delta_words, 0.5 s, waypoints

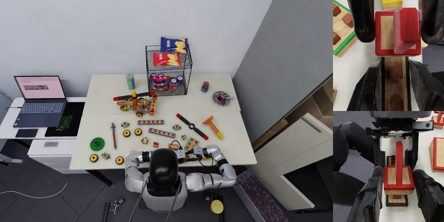R 152 1095 349, -87 49 -8, -9 1 100, 30. L 126 1141 347, 74 67 7, 9 1 -100, 31. Camera 1169, 1 85 53, 100 -2 0

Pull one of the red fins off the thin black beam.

R right 1 down 1 away 2 tipright 1 close 30 L left 5 down 7 near 1 tipnear 1 tipleft 1 close 31
